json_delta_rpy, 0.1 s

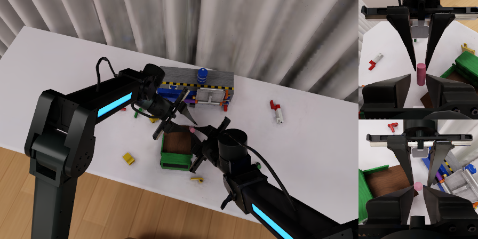R 387 8 122, 59 58 -56, 81 -41 43, 13. L 406 17 107, -14 -84 -52, -80 40 -44, 23. Camera 149 6 763, 38 7 -92, 20 -98 0

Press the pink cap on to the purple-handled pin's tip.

{"right": {"position": {"x": -0.5, "y": 1.0, "z": 0.3}, "rotation": {"roll": 0.1, "pitch": 0.1, "yaw": 0.3}, "grip": 0.00}, "left": {"position": {"x": 1.0, "y": 4.2, "z": 2.6}}}
